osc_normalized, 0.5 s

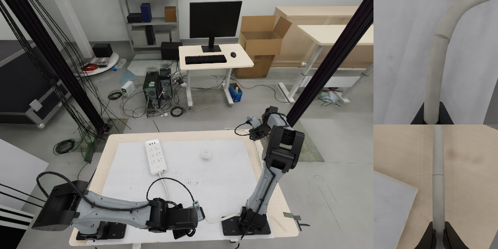R 439 -458 47, 28 14 -95, 38 -92 -3, 8. L 17 -57 48, 12 -37 -92, -95 -32 1, 8. Camera -104 -65 803, 66 0 -75, -2 -100 -1

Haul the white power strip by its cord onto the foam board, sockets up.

[0.003, -0.001, -0.003, 0.006, -0.002, 0.001, 1.00, 0.000, -0.003, -0.001, 0.000, 0.000, 0.000, 1.00]
